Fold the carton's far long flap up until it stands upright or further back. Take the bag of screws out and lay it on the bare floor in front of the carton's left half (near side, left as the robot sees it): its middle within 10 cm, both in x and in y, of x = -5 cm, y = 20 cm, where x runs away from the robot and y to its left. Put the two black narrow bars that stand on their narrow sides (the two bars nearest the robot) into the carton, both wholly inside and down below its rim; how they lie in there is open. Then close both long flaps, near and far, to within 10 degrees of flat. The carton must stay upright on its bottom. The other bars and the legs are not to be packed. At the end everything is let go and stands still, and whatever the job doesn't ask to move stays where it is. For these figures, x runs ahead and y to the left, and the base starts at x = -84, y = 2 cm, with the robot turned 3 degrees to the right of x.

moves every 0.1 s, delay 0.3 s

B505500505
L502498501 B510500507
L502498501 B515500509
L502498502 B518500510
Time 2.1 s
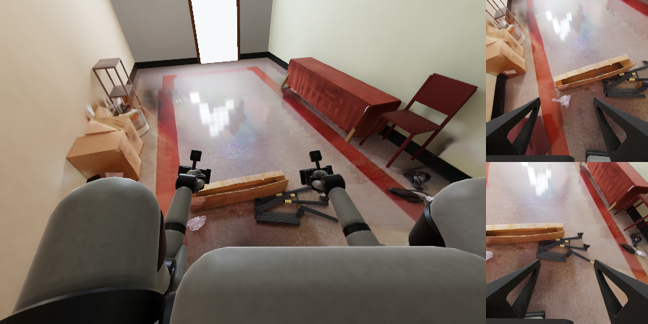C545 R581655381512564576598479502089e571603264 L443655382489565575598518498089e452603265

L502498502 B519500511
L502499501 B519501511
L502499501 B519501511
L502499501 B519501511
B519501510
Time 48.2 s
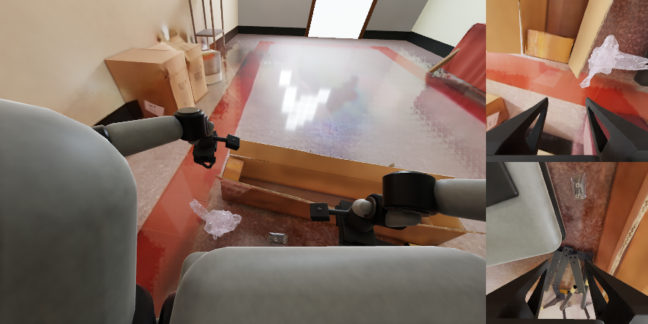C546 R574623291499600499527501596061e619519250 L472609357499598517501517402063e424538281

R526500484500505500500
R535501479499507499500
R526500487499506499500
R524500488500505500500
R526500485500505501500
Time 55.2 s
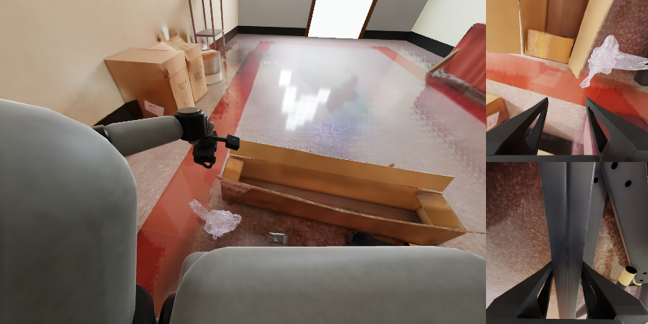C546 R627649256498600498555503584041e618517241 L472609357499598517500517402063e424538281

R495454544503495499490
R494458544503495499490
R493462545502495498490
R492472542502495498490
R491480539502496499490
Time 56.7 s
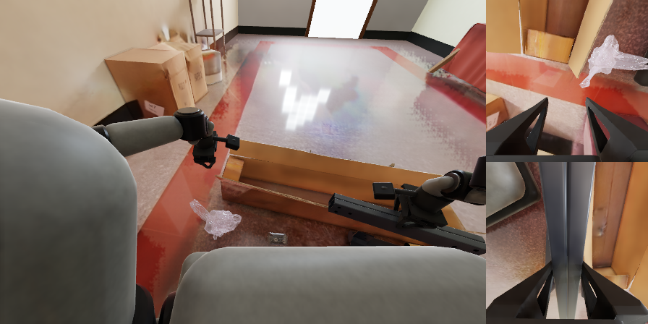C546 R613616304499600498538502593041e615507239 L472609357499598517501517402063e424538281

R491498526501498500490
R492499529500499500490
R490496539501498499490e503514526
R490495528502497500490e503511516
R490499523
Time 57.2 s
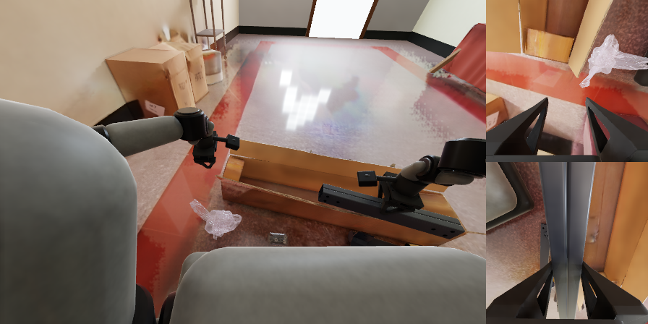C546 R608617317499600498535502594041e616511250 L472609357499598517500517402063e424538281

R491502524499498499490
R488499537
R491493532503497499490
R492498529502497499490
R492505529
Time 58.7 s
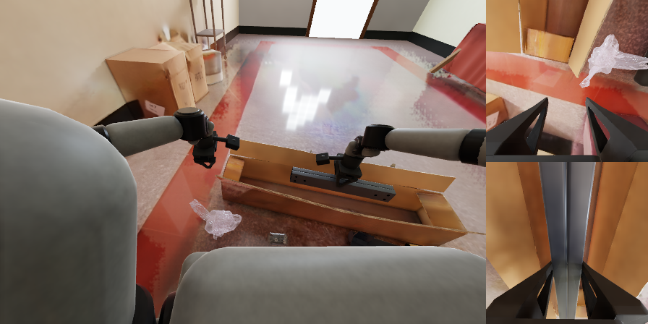C546 R593632350498600497526503597041e610533279 L472609357499598517500517402063e424538281

R499519506
R501522511504499500490
R503530509503499499490
R502522502
R500521504
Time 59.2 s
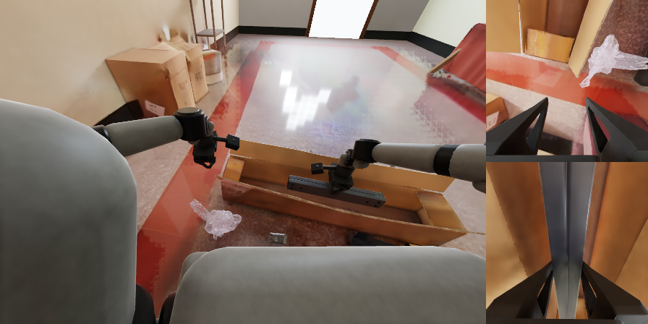C546 R594646351499600499526502596041e607542283 L472609357499598517500517402063e424538281

R500522510503500500490
R502526509e492525503
R500521503e495520501
R500516503
R502512506
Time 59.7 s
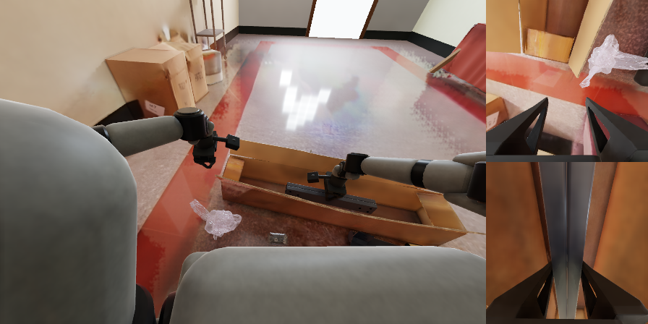C546 R594663351499600498527502596041e604553285 L472609357499598517500517402063e424538281

R503509508
R502507507
R502504507
R502502508
R503502509
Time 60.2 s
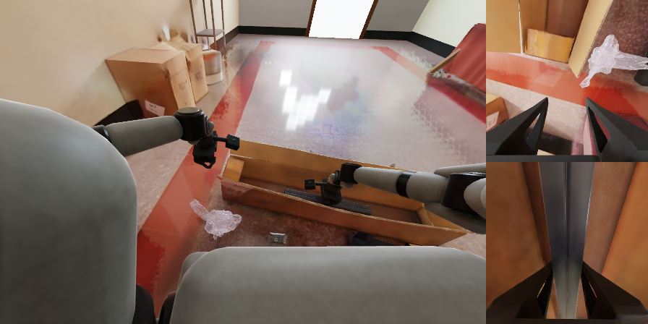C546 R594670350499600497526503596041e601559286 L472609357499598517500517402063e424538281

R503502508
R502503507
R502502507
R502501504
R502500502
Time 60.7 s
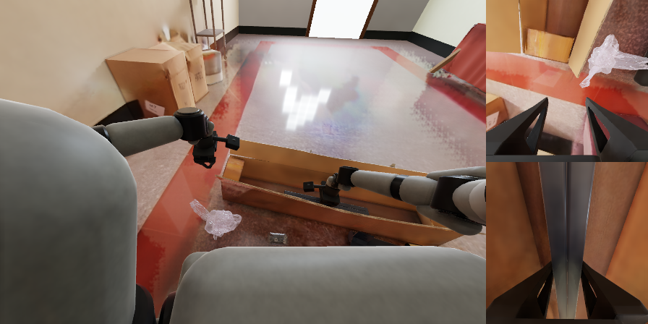C546 R594673351499600498526502596041e599562286 L472609357499598517500517402063e424538281

R502500503
R502500503
R502499503
R501499502
hold
hold
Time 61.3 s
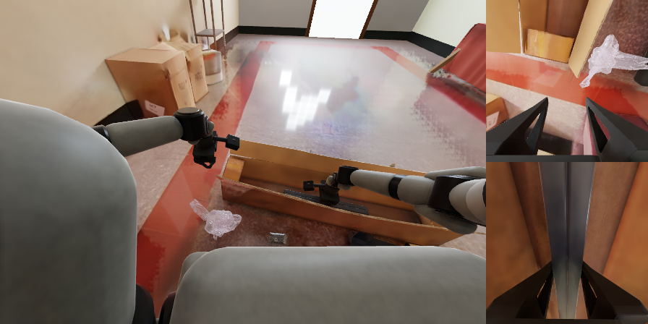C546 R594673352499600499526501597041e599562287 L472609357499598517500517402063e424538281

hold
R501501500500500499519
R501501500500500499519
R500501500500500500517
R499501498
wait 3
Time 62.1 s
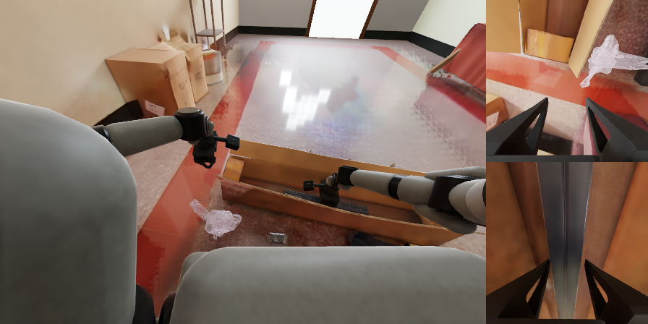C546 R594673352500600500526500597058e599561287 L472609357499598517500517402063e424538281

R500487499 L510502494501502499490
R500473499 L519504487501504499490
R503462502 L525506481501505500482
R508460503 L524506482502504500488
R506462501 L526504484502505499494
R504476499500500499500 L518502490502504500500
R505476500501500499486 L517504488501504500487
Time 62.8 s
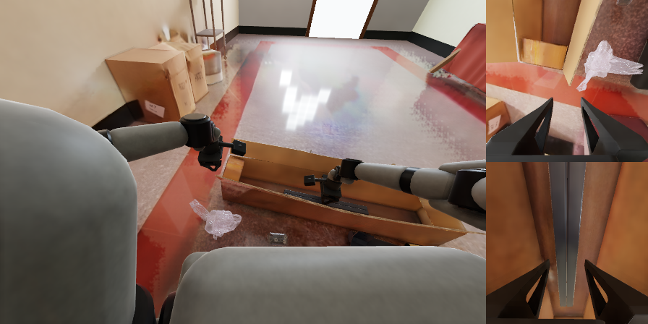C546 R593660353499600500526500597058e604554285 L480611351500598519496519402039e424539281

R505470499502500499486 L522503486502504500487
R507465498502500499493 L528504482502505499494
R508472502 L521501489502504499500
R509473502501501499489 L519501490502504500487
R507471498501500499489 L522503486503504500487
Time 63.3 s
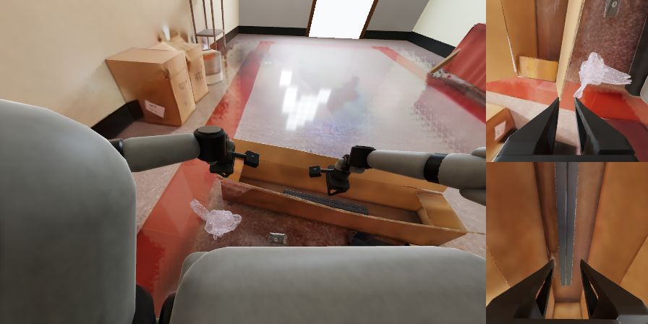C546 R594646353500600503525497597043e608543282 L491614343502598520489520403026e426542282

R507466498502500499494 L529503481502506499493
R507473502 L520500489502504499500
R513477507502501499488 L519503492502503500494
R518478510503500499488 L523507490503504500494e514505512
R522475513505500499494 L530511485502505499500
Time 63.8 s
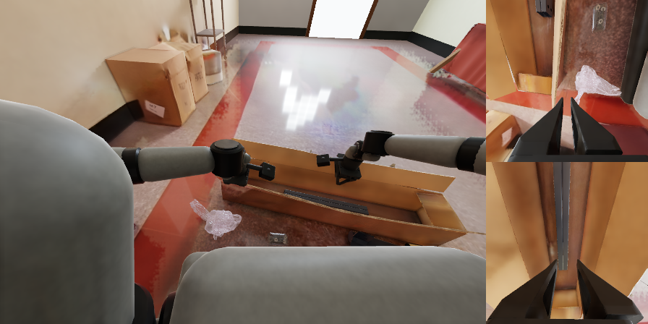C546 R598630355502600508525492597032e612534278 L501616336504598521482521404012e430544285

R518480511504501499500 L518506492
R521487515504501498492 L516511497501501500496
R525494519505500498492 L518519498
R530495522505500498500 L523525494500502500500
R518499513503500499500 L518515495
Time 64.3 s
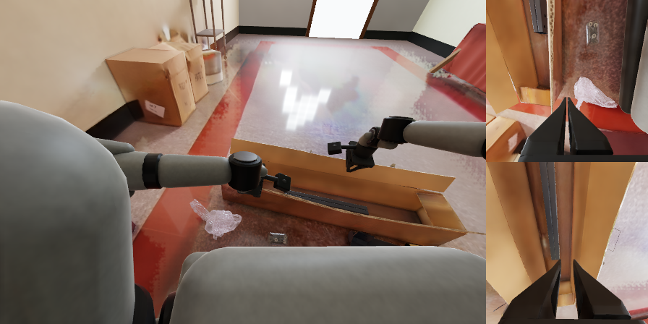C546 R607621360504599513525486596016e613529276 L511619332505597524478525406000e436548290

R517499514504499499495 L515514501
R521499519505499499495 L516518505
R530497523506500498500 L519523503
R519499515504500498500 L515515501
R515510514503500499496 L512502512
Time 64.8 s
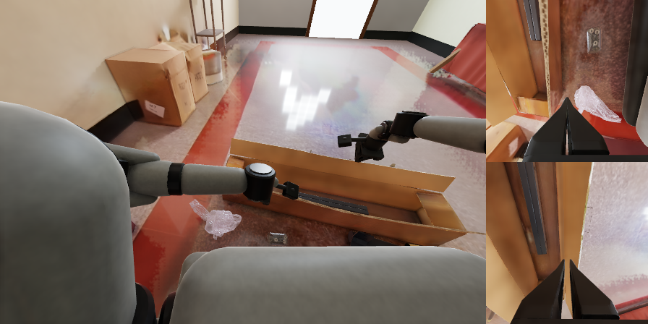C546 R619618370506597521525478594003e612532278 L519629332505597524476524406000e443555293

R516518519504499499500 L510493524
R517519515503500499500e494524511 L508492524
R504527502e497522505 L509492526
R495536493498499501500 L510496530
R496530491 L506495524
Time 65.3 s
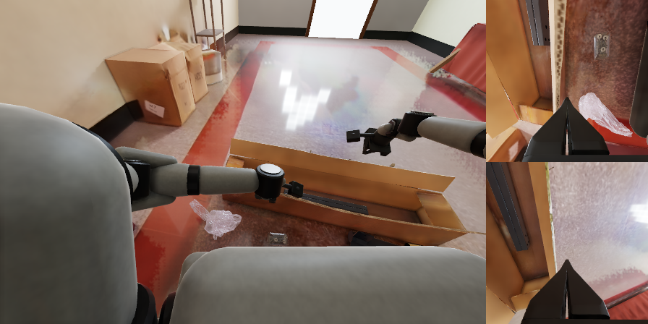C546 R631621379509595529525469592000e610537282 L524631339505597525477525406000e450559296

R496514480497500501500 L506499520499500500500
R493501471497499500500 L509505521
R496499473497500500500 L507504522498500500500
R500504473496501500500 L507509517497500501500
R497510470496501501500 L508515517496500501500
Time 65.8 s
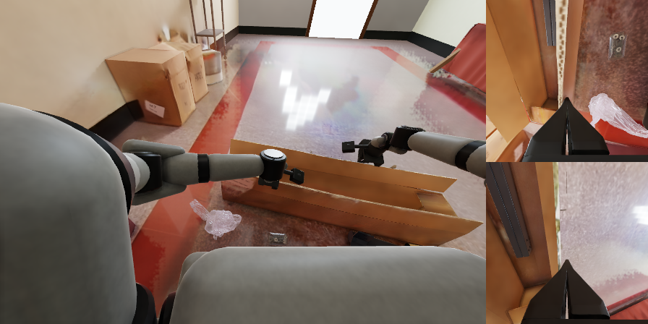C546 R625631372506596526523474594000e611542280 L527631351505597523476523406000e455558299

R496509476497501501500 L506511514497500500500
R499512483497501501500 L505512508497501500500
R498517485496500501500 L505514507497501501500
R496521483495500501500 L504514507497500501500
R497516487496500501500 L504508503
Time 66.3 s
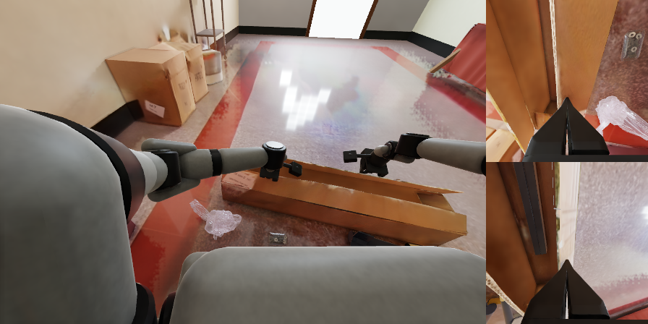C546 R624633361506598521524478595000e615538275 L529636359504598518476518405000e462559301

R498512493 L503506502
R499511496498500501500 L502508501499500500500
R499513495 L501508502
R498512495498500501500 L501506501
R499509498 L502505501
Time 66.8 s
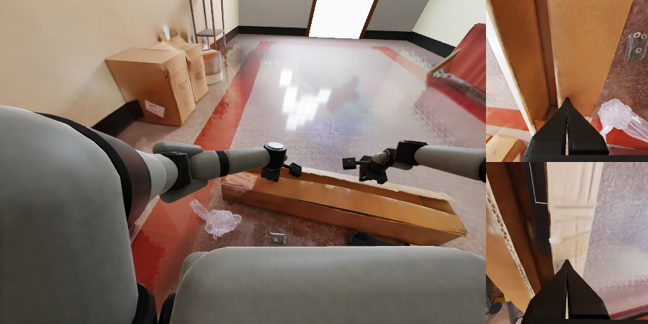C546 R624639357505599516525483595000e615540274 L530641361503599515476515404000e466561301

R500508500 L502506501
R500509500 L501507501
R499509499 L501506502
R499506500 L501504502
R500503501 L501501502
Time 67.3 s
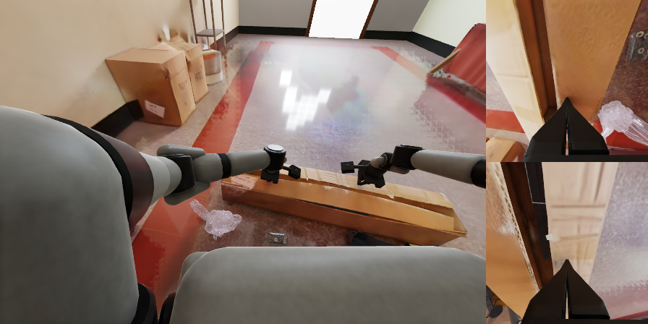C546 R624644355504599514525486596000e614542275 L530645361503599514476514404000e467563301

L502500501
L502500501
hold
hold
hold
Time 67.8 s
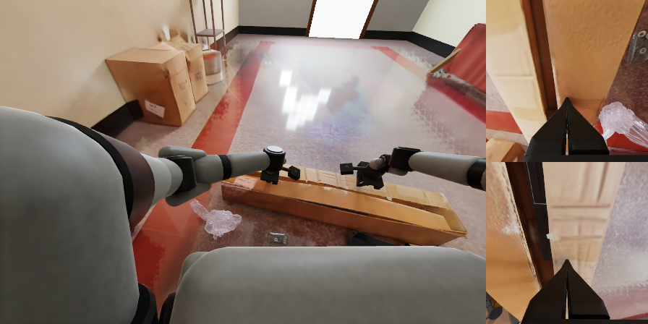C546 R624645355504599514525486596000e614543276 L530645361503599514476514404000e468563301

R500490500 L500490501
R500479500 L500480501
R499466493500500500514 L496465497499501500514
R503456486500501499512 L489459492499500501512
R504458478499501499528 L482460488500499501528
R504461474499502500519 L480466483499500501520
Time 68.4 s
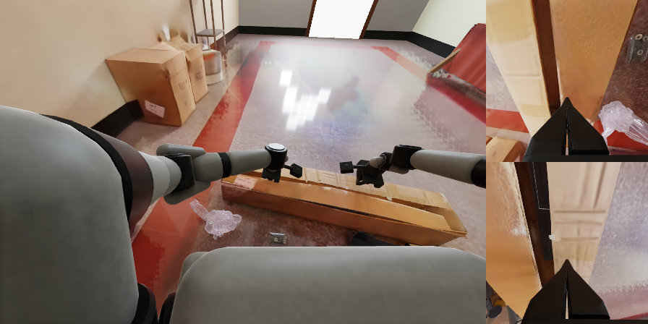C546 R622636354503599515523485596006e615537272 L531635360504599514475515404006e464559301

R503471477499502500520 L481475486499500501520
R503478482500501500511 L484482490499499501511
R502489489500501500506 L490492493499499501506
R499497495 L495499495
R499501497 L497502496
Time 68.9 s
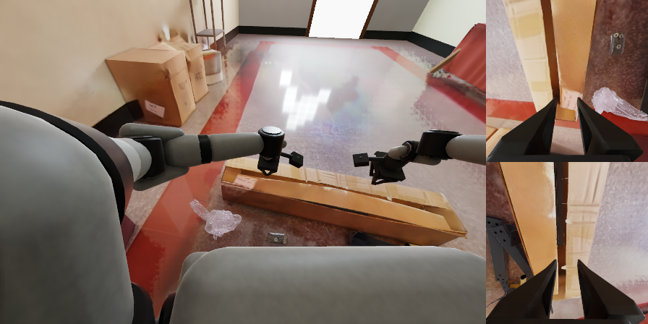C546 R623622345504599515524485596039e618525264 L525621355505599516476516404038e455551301

R499501498 L498501497
R499501498 L498501497
R499501498 L499501497
R499500498 L499501497
hold
hold
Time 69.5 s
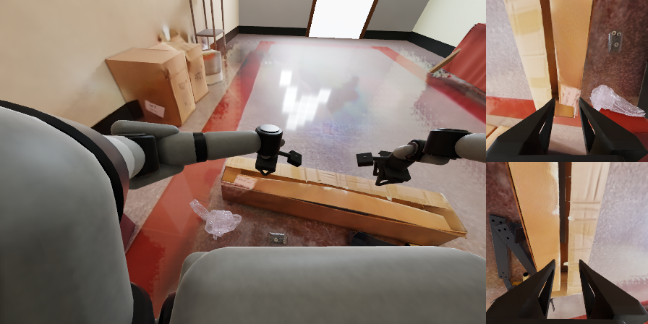C546 R623621344504599514525485596039e619523262 L524620355504599515476516404039e454549301

hold
hold
hold
hold
hold
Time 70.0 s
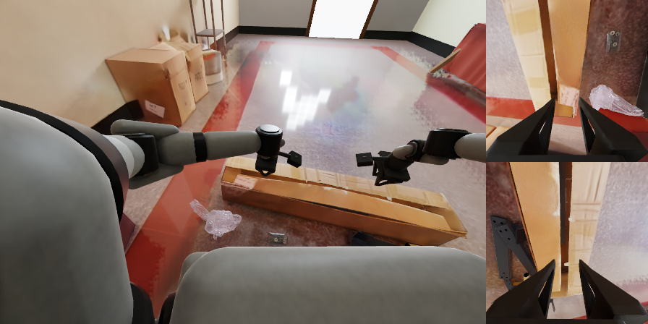C546 R623621344504599514524485596039e619523262 L524620354504599515476515404039e454549301

hold
hold
hold
hold
hold
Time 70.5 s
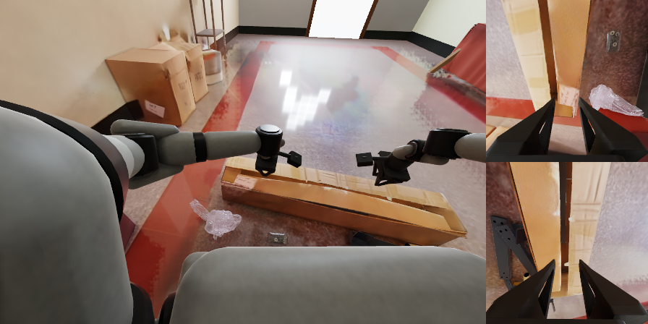C546 R623621344504599514525485596039e619523262 L524620354504599515476515404039e453549301

hold
hold
hold
hold
hold
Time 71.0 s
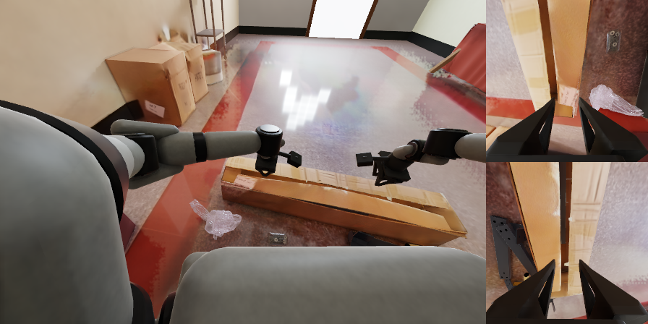C546 R623621344504599514525485596039e619523262 L524620354504599515476515404039e453549301

done
